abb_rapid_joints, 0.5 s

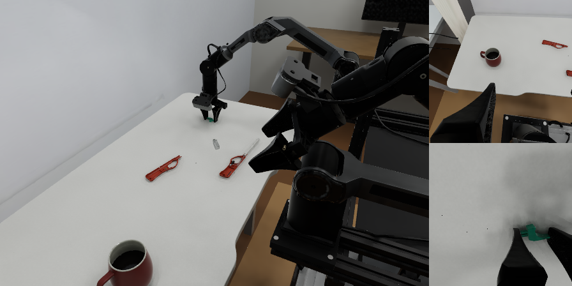R joints 2 155 -110 -1 50 -81, 475 -278 13, -1 0 -100, 99 -10 -1, 40. L joints 3 -1 -26 4 73 -5, 87 327 341, 73 9 -67, 13 -99 0, 100. Camera -15 738 611, 35 -76 -54, -91 -42 0
T_ROB_R: MoveAbsJ [2.0,155.2,-110.4,-1.0,50.5,-81.1], vmax, fine, tool0;
T_ROB_R: g_MoveTo 40.5;
T_ROB_L: MoveAbsJ [3.2,-0.7,-26.2,4.1,73.3,-5.0], vmax, fine, tool0;
T_ROB_L: g_MoveTo 99.8;

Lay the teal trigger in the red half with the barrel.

T_ROB_R: MoveAbsJ [2.0,155.3,-110.7,-1.0,50.4,-81.1], vmax, fine, tool0;
T_ROB_R: g_MoveTo 29.4;
